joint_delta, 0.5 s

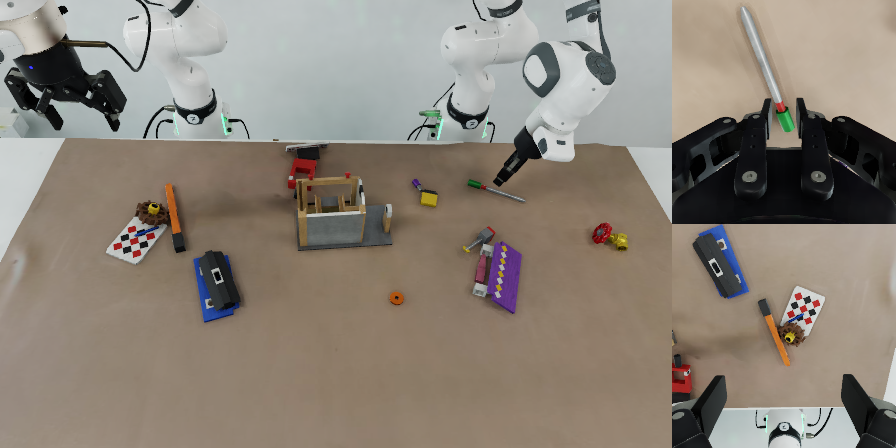R joints 7 -3 -8 -90 -1 83 1, 517 -412 371, -8 -1 -100, -1 -100 1, 88. L joints 3 -25 0 -159 -14 127 -33, 334 414 66, -8 -20 -98, 75 -65 7, 26. Camera 1073 -34 853, -60 3 -80, 2 100 3

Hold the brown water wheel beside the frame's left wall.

L462414469441587533628510
